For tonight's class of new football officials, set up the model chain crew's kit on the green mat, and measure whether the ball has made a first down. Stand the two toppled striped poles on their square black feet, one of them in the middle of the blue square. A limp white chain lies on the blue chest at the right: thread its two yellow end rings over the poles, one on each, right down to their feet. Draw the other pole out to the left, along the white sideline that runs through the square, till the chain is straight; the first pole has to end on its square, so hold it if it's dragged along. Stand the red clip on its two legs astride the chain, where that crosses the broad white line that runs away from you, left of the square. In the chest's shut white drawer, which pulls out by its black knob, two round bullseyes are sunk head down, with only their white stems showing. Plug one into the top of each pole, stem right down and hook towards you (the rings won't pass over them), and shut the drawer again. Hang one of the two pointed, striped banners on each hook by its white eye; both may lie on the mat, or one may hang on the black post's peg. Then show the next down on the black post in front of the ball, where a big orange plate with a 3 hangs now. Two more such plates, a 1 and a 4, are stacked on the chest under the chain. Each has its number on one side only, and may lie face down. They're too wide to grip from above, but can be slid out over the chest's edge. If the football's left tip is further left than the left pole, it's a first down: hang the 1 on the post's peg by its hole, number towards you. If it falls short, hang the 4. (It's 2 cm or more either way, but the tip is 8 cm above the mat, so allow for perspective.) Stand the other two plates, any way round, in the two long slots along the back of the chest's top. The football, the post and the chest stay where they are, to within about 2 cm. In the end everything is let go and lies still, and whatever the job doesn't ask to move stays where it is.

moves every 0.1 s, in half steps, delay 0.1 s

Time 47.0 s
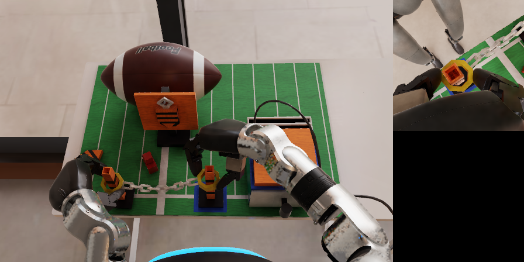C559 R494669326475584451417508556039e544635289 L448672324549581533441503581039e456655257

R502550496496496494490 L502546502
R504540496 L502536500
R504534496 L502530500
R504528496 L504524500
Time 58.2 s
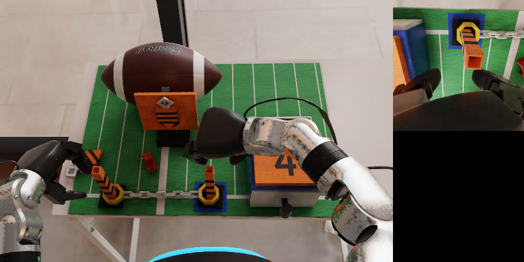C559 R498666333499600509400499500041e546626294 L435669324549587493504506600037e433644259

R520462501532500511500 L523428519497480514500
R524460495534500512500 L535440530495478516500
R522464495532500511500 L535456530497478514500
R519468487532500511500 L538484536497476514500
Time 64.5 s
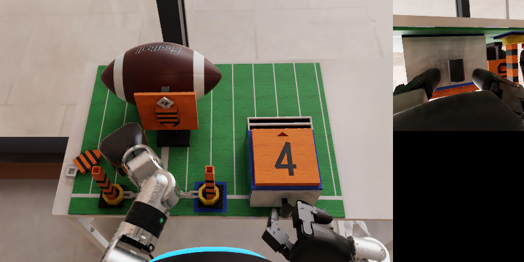C559 R529675311468531590405492469041e567639261 L462680341521598507457502590038e464646278

hold
hold
hold
L500500500500500500461
L500500500500500500461
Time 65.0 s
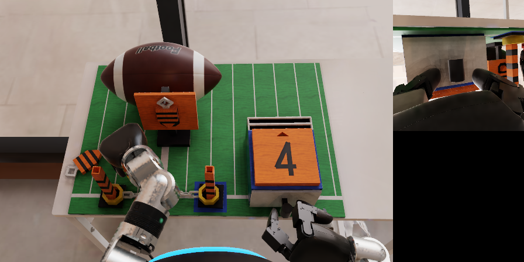C559 R529675311468531590405492469041e567639261 L462680341521598507457502590038e464646278

L500500500500500500472
L500500500500500500489
L500500500500500500489
L500500500500500500489
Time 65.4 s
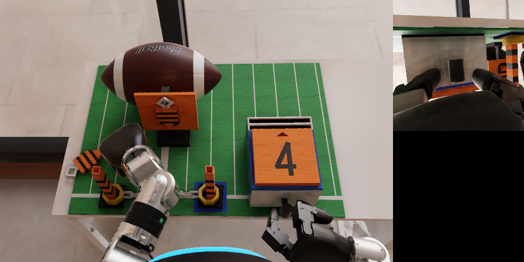C559 R529675311468531590405492469041e567639261 L462680341521598507457503590015e464646278

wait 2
L502484498
L504468496500502500490
L513460489502510502490
L521462483502516502490
L529472471502526502490
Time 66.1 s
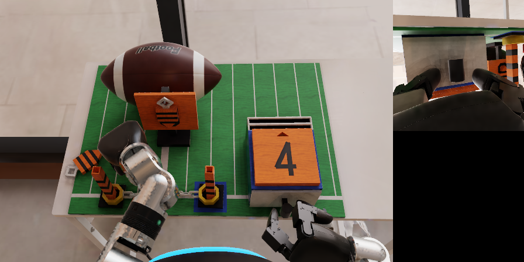C559 R529675311468531590405492469041e567639261 L463677339522597506460504591015e462646277

L534478465502534502490
L530484457502540502490
L526484461504540500490
L517486471504530500490
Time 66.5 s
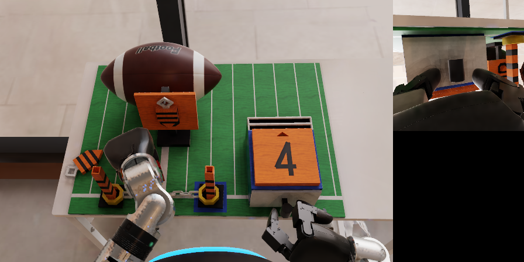C559 R529675311468531590405492469041e567639261 L467674333521598501478504597015e457649272

L513488477502522498490
L507492478500518498490
L503494478500516498490
L503496480502514498490
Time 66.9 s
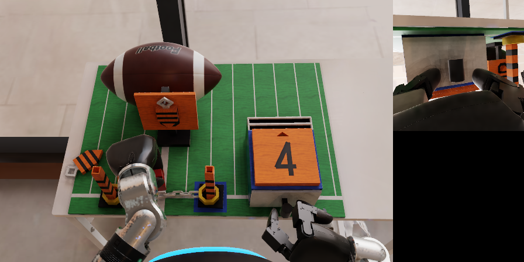C559 R529675311468531590405492469041e567639261 L469673329521598499490503599015e453650268

L503496484502510498490
L499496486500510498490
L497494486500508498490
L495496484500508498490
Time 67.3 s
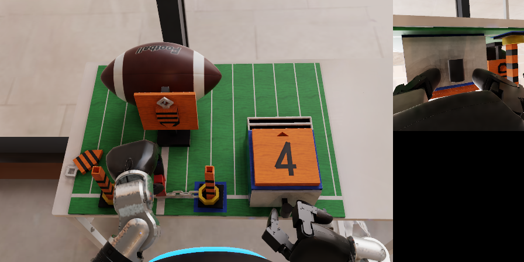C559 R529675311468531590405492469041e567639261 L469673326521598498498502600015e450651266

L496496490
L496498498
L496498502
L494498502
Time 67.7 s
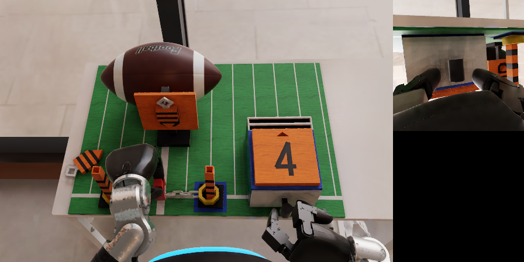C559 R529675311468531590405492469041e567639261 L469673324522598497503503600015e448651264

L494498500
L494498502
L496498500
hold
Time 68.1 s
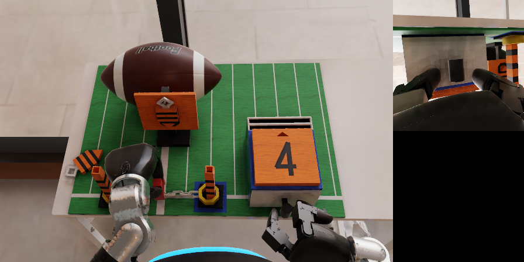C559 R529675311468531590405492469041e567639261 L469672324522598497502503600015e448651264

hold
hold
L500508500
L500516500
L500524500
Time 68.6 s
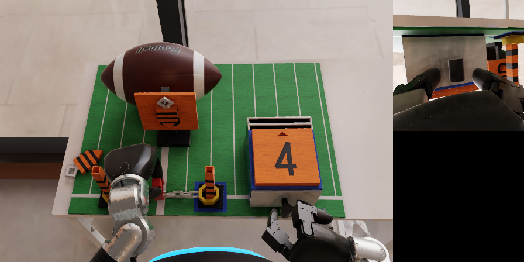C559 R529675311468531590405492469041e567639261 L469672324522597497502502600015e448651264

L502526500
L502520500
L502518500
L502516500
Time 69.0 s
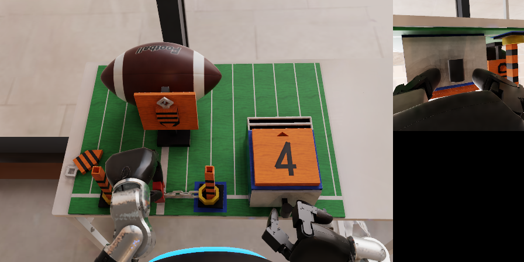C559 R529675311468531590405492469041e567639261 L468676324522598497501502600015e449652262

L504518500
L502514500
L502514500
L502512500
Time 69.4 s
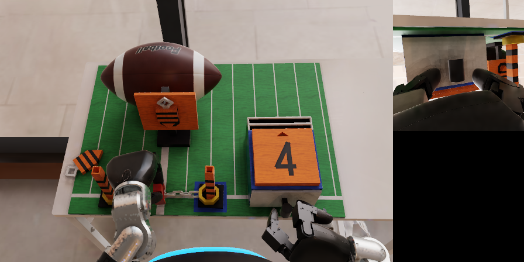C559 R529675311468531590405492469041e567639261 L468679324522598498501502600015e449652262

L504510500
L504506500
L504502500
hold
